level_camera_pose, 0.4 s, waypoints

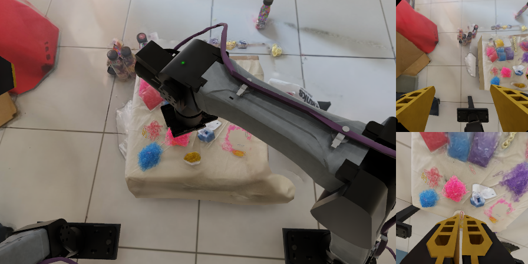R -28 502 183, -7 100 5, 93 4 36, 3. L -350 298 194, 0 87 50, 100 2 -3, 93. Camera 610, -1 95 31, 100 1 0
R493626296493600505593504536003 L412575298500587550600502497093

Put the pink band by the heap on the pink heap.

R485632296499600502592501539000 L412574298500587550600502497093
